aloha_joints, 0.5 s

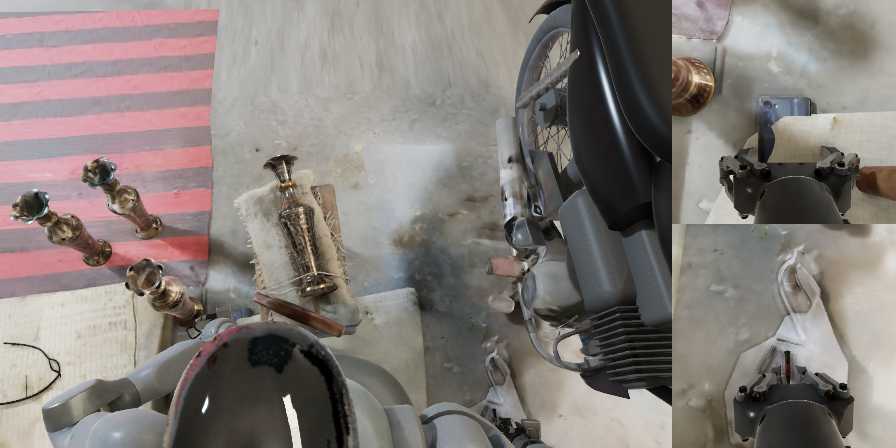R joints -112 36 17 74 58 2 -4, 41 -532 24, 35 -2 -94, -6 -100 0, 20. L joints 48 -49 34 -82 -93 20 -44, 312 226 11, 20 2 -98, 13 -99 0, 97. Camera 43 -43 1472, 40 -3 -92, -3 -100 1
[0.834, -0.862, 0.601, -1.426, -1.617, 0.341, -0.770, 1.00, -1.951, 0.635, 0.300, 1.300, 1.007, 0.036, -0.073, 0.21]

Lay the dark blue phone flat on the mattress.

[0.839, -0.857, 0.600, -1.433, -1.611, 0.332, -0.765, 0.59, -2.004, 0.610, 0.328, 1.349, 1.029, 0.038, -0.055, 0.21]
